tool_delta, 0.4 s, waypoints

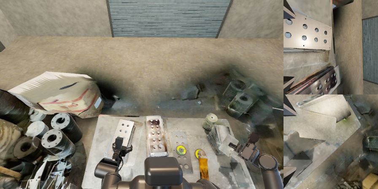R 671 1030 363, 29 89 35, 75 1 -66, 98. L -136 1087 439, 15 60 79, 99 -2 -17, 107. Camera 1264, 0 76 65, 100 0 0

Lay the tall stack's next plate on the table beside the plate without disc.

R492450503495497508501
